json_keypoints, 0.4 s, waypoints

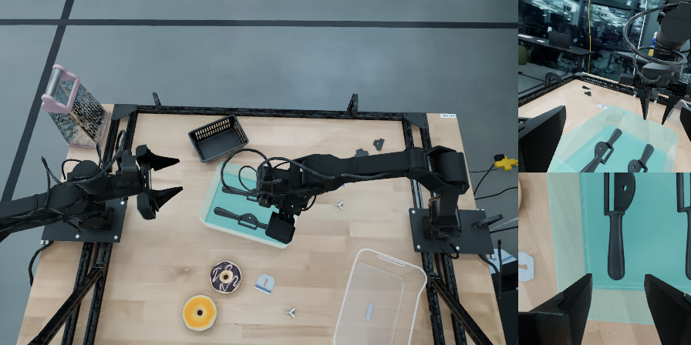R -2 -31 99, -10 26 -96, 94 -30 -18, 36. L 62 225 202, 24 -97 1, -95 -24 21, 80. Camera -298 21 1029, 41 1 -91, 3 -100 1
{"right": {"points": [10.2, -61.5, 214.5, -28.7, -22.2, 104.4, 24.0, -38.8, 94.2]}, "left": {"points": [32.5, 341.0, 199.9, 14.4, 212.9, 212.0, 109.1, 236.4, 191.3]}}

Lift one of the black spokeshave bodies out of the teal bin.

{"right": {"points": [1.6, -8.0, 179.4, -30.5, -3.4, 61.0, 18.5, -19.7, 58.3]}}
